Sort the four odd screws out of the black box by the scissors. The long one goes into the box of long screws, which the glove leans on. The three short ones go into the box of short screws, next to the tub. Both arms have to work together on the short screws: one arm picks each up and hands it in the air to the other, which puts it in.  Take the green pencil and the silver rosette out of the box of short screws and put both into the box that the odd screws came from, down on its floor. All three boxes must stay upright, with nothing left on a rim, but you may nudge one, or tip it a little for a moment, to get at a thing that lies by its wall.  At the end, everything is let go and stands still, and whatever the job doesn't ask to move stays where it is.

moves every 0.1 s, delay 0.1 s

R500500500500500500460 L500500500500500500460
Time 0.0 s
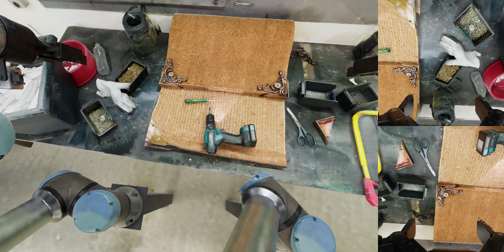C568 R597583314506586550400501509088 L415584334504586550401499510088

R500500500500500500460 L500500500500500500460
R500500500500500500460 L500500500500500500460
R500500500500500500460 L500500500500500500460
R500500500500500500466 L500500500500500500460
R500500500500500500474 L500500500500500500471
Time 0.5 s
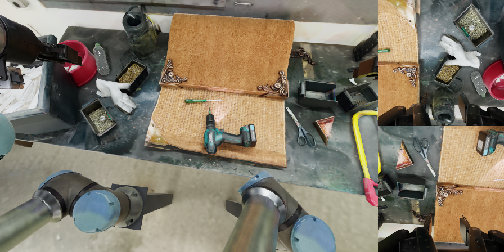C568 R597583314506586550400501509028 L415584334504586550401499510031

R500500500500500500490 L500500500500500500485
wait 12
R503501502
R511505508498501501500
R523511517495501502500
R535518527492502503500
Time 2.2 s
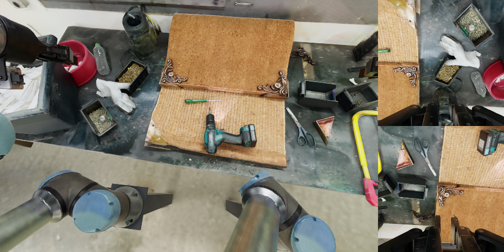C568 R601585317505588548401500510018 L415584334504586550401499510016

R544526535489503504500
R551537543488503504500
R554548549486503504500
R554560553486503504500
R551570555485503503500
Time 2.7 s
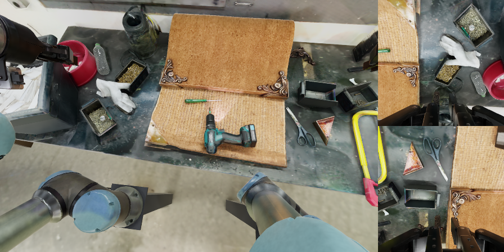C568 R623603336501595530401497515018 L415584334504586550401499510016

R546580554485503502500
R540584551485502501500
R532586545486502501500
R525581539487502501500
R517572531489501500500
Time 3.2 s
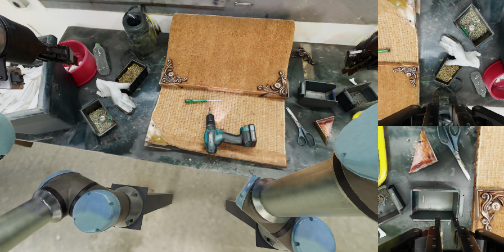C568 R640640358499600507402498520018 L415584334504586550401499510016

R512556523492501500500
R506536513496500499500
R503516506
R500504502
hold
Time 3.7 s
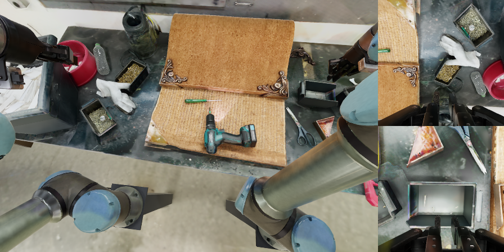C568 R644656364500600500402500520018 L415584334504586550401499510016

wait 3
R504509499
R514533495499502499500
R525561488499503498500
R531578482499504496500
R527574479499504496500
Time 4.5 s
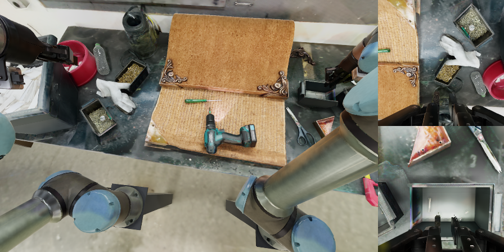C568 R651673361503600500403503523018 L415584334504586550401499510016

R518553483499503497500
R508525490
R503506497
hold
hold
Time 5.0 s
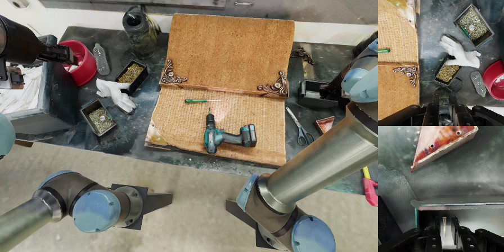C568 R655687357505600499403505526018 L415584334504586550401499510016

hold
R501500499
R501501500
R501502500
R501503500
R501503500500500500495
R500503500500500500495
R500503499500500500495
R500503499
